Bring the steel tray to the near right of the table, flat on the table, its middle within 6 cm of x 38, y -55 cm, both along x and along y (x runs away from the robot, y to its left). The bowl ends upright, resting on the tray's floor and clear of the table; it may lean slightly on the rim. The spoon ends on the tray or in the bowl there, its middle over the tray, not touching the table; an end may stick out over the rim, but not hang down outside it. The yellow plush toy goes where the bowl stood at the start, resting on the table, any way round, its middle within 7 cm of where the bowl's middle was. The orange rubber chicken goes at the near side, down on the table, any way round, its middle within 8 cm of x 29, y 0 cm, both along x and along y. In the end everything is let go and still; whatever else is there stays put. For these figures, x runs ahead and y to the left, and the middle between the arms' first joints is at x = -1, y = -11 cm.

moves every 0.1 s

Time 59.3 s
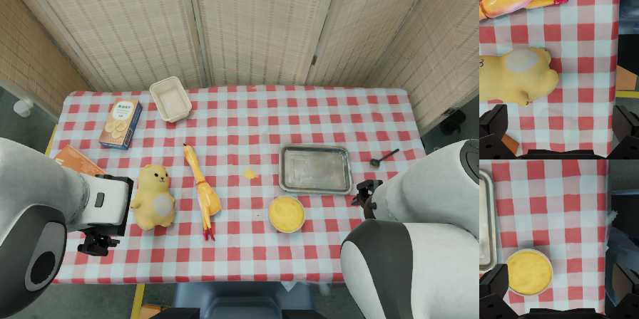C567 R560638272500600498496498400085e556552155 L433635274500600502497502400085e431553154

R501508508
R502516516
R503524523
R504524524
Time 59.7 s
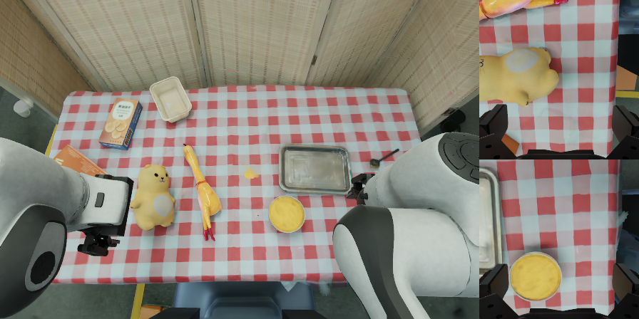C567 R561645278500600498496498400085e557549163 L433635274500600502497502400085e431553154

R504521524501501500500
R503521524
R503523524
R503523524
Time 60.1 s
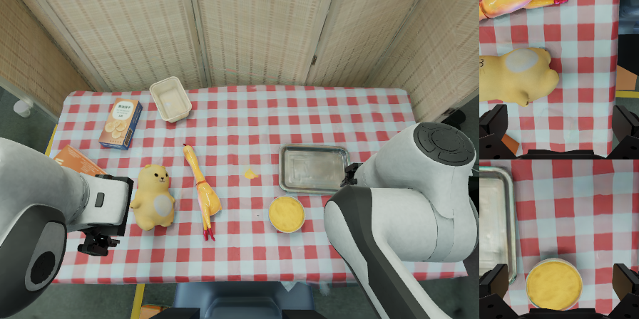C567 R562654287500600499495499400085e557546177 L433635274500600502497502400085e431553154

R503523524
R503522524
R503522524
R504522524501501500500
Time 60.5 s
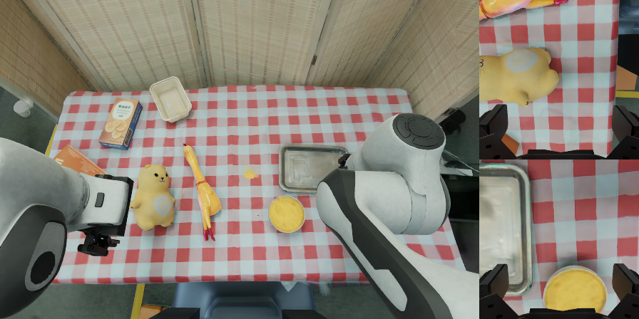C567 R562664297500600499495499400085e558545192 L433635274500600502497502400085e431553154

R504522523
R503520521
R501514514
R501510512
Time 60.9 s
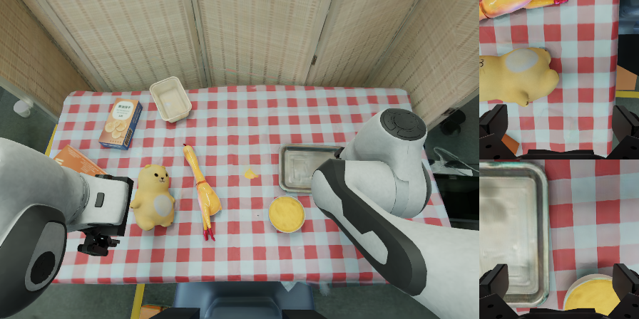C567 R563671304500600500494500400085e558546204 L433635274500600502497502400085e431553154

R501509510
R502511512
R502510510
R501505506
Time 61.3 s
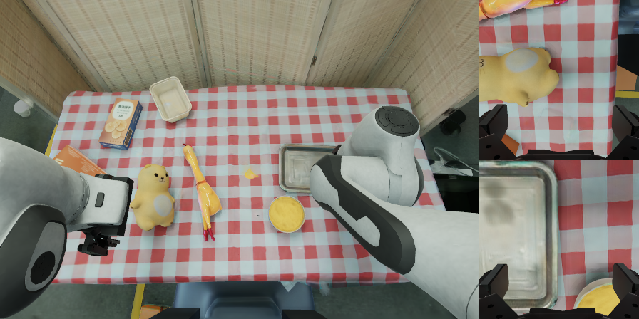C567 R564675308500600500494500400085e558547209 L433635274500600502497502400085e431553154

R500503504
R500504505
R501506506
R501507507
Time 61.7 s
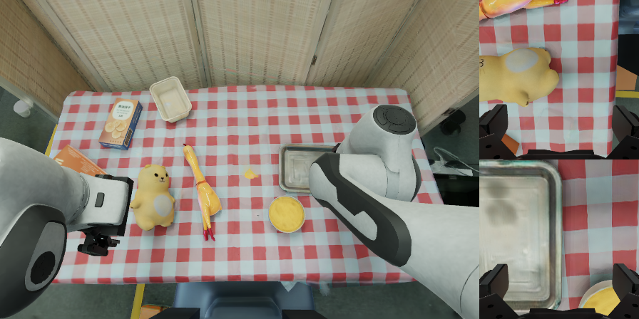C567 R564676309500600500494500400085e558548211 L433635274500600502497502400085e431553154

R501506506
R500504504
R500502502
hold
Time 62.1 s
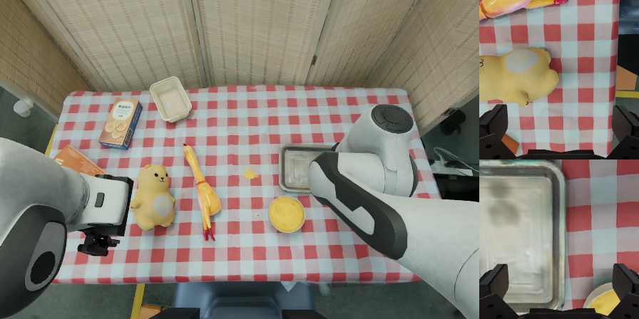C567 R564678310500600500494500400085e558548213 L433635274500600502497502400085e431553154

hold
hold
R498512501500501501460
R495524501500501501460
R493534501501501500461
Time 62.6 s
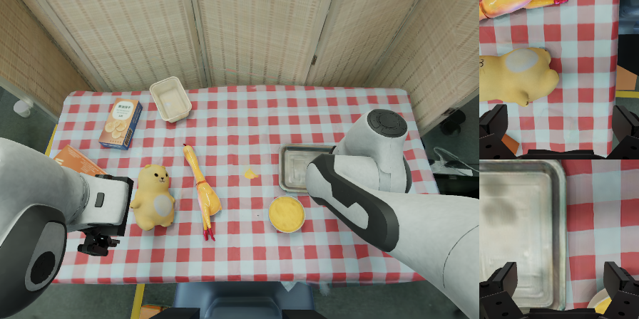C567 R563684311499600500493499400066e558550217 L433635274500600502497502400085e431553154

R492534501501501500471
R494533500501501500481
R496533500500500500491
R497531500
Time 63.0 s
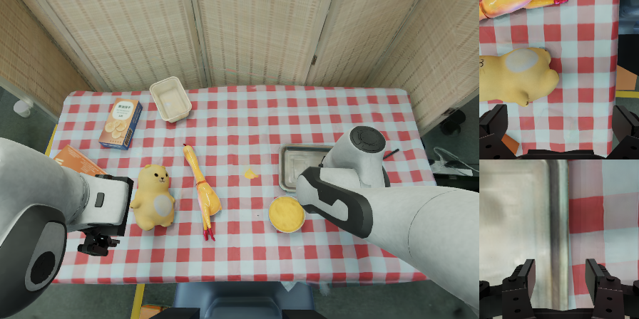C567 R561698310499600500493500400042e558554227 L433635274500600502497502400085e431553154

R498527501
R499515502
R500512501
R500511501
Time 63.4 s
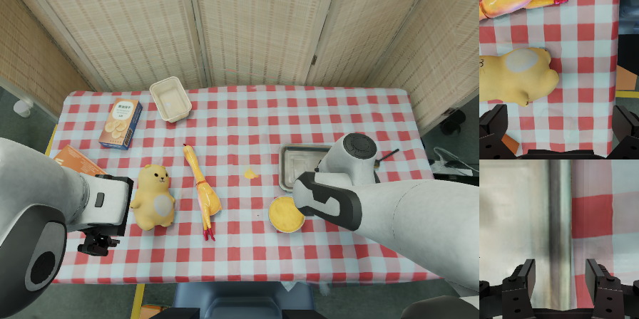C567 R561705311499600500493500400042e558557233 L433635274500600502497502400085e431553154

R500511500
R499509501
R499505501
R499504501500501500460
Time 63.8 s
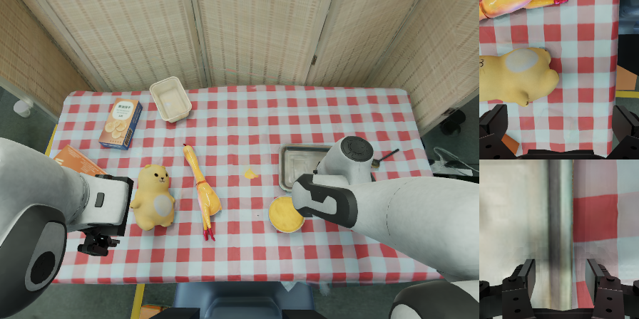C567 R561709311499600500493500400040e558559235 L433635274500600502497502400085e431553154

R500503500500501500460
R500500501500500500461
R500499500500500500472
R500500500500500500482
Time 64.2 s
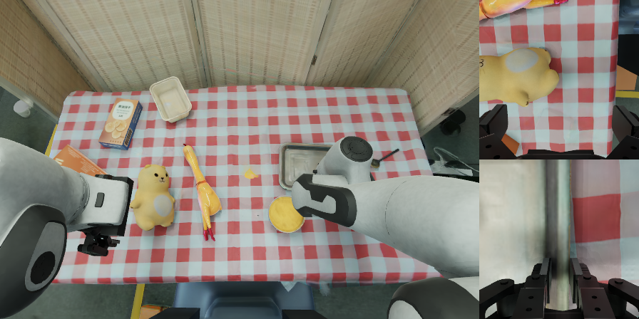C567 R561709311499600500492500400015e558559236 L433635274500600502497502400085e431553154

R499500499500500500485
R499495499500500500485
R500490499500500500485
R500487499
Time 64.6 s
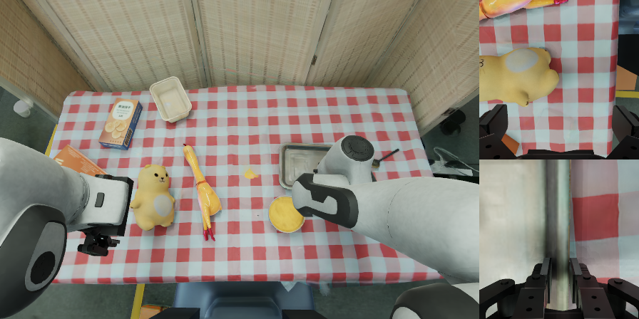C567 R561707311499600501492501400015e558558235 L433635274500600502497502400085e431553154

R500488498
R500495498
R500498499
hold
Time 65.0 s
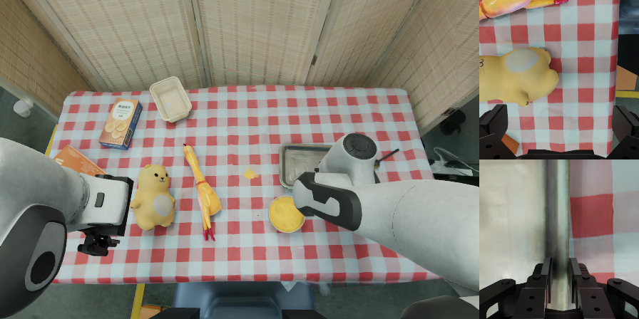C567 R561705311499600501492500400014e558557232 L433635274500600502497502400085e431553154

hold
R506500490500506500490
R512500480500512500490
R517499471500516500490
R517499471500517500490
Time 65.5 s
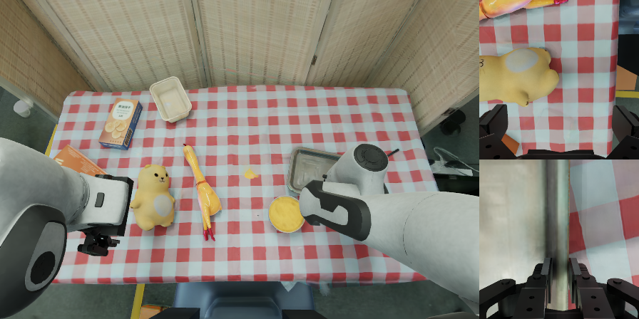C567 R566705303499600500474500404014e559555229 L433635274500600502497502400085e431553154

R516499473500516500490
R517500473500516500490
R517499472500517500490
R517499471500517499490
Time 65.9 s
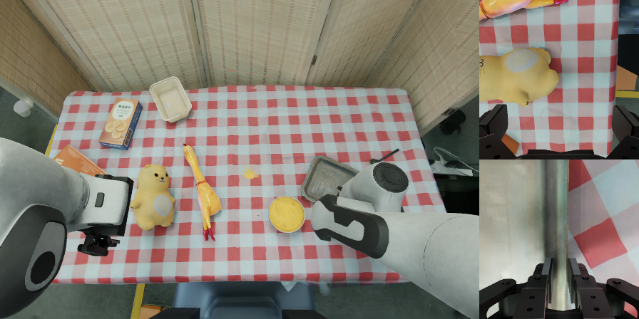C567 R574705291499600500450499413008e561552223 L433635274500600502497502400085e431553154

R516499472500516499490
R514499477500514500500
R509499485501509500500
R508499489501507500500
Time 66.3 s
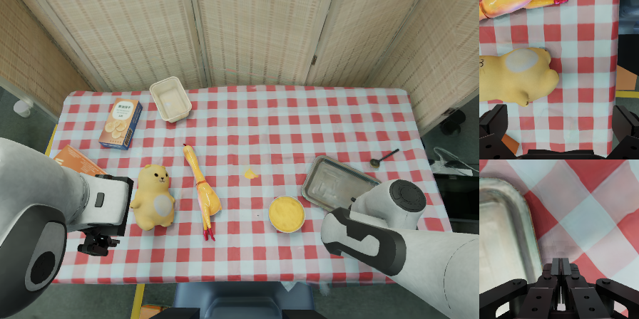C567 R579705282499600500435500424001e562550219 L433635274500600502497502400085e431553154

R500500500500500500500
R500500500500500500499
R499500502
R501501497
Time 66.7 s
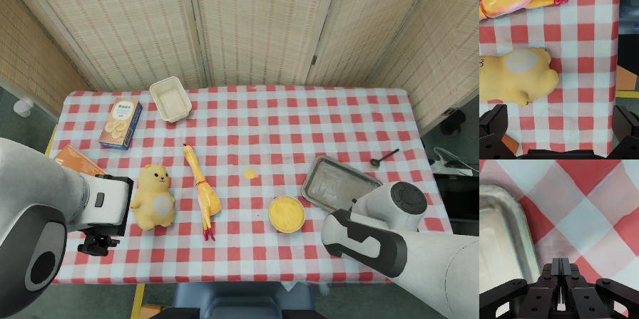C567 R579705282499600500434499425001e562550218 L433635274500600502497502400085e431553154

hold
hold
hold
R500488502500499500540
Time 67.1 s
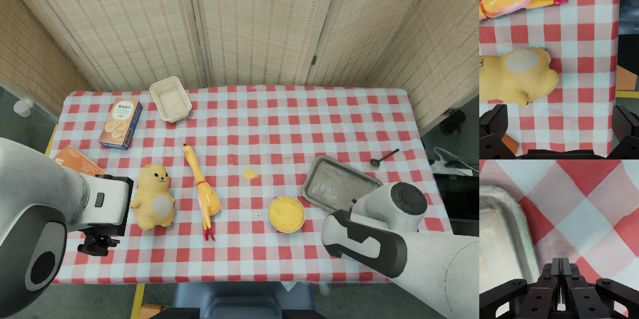C567 R579704282499600500434500425003e562550217 L433635274500600502497502400085e431553154

R499476503500498500540
R494474512500494500537
R490482520500489500528
R488502525500487499519
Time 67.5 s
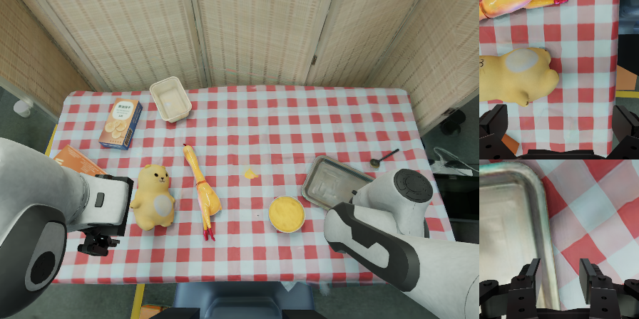C567 R576696288499600501444501417037e561548212 L433635274500600502497502400085e431553154

R489512525500488500509
R494522515500493500500
R498524507
R500515500
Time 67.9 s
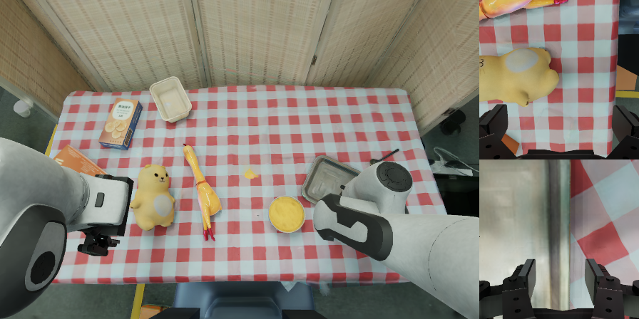C567 R574704293500600501451500413042e560552223 L433635274500600502497502400085e431553154

R499511501
R499510502
R500510501
R500508501
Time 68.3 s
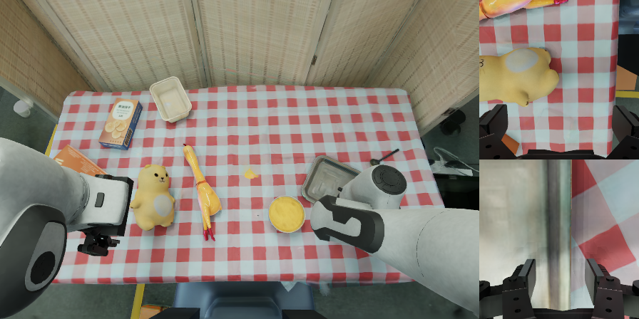C567 R574708293500600501451501413042e560554227 L433635274500600502497502400085e431553154

R500505501
R500505501500500500460
R500504501500500500460
R499500501500500500462
